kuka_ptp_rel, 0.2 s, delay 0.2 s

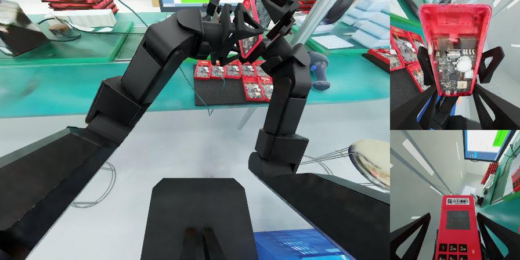R joints -30 4 -5 -107 -109 -23 47, 608 -113 202, 52 73 44, 39 25 -89, 91. L joints 54 -11 -42 104 112 36 -38, 558 -117 171, 18 -97 -14, -39 -20 90, 63. Torso joints 180. Base. Camera 217 25 305, 50 0 -87, 0 -100 0

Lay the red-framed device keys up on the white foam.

R: PTP_REL {A1 0.02, A2 0.04, A3 0.12, A4 0.61, A5 0.25, A6 -0.01, A7 0.22}
R: GRIP(50.0)
L: PTP_REL {A1 0.02, A2 0.04, A3 0.09, A4 0.13, A5 0.05, A6 -0.42, A7 -0.04}
L: GRIP(40.1)
